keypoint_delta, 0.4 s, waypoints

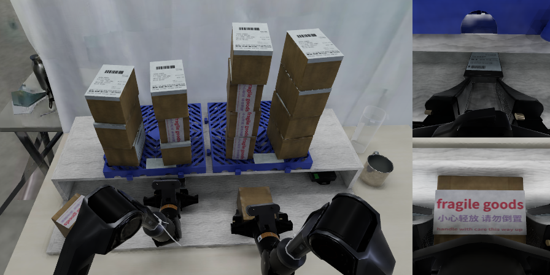R 144 765 453, -5 50 86, -100 0 -5, 99. L -108 794 563, -4 41 91, 100 0 5, 50. Camera 828, 0 71 71, 100 0 0

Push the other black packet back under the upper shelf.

R501500501461500497539500501 L501498494539500503459500498
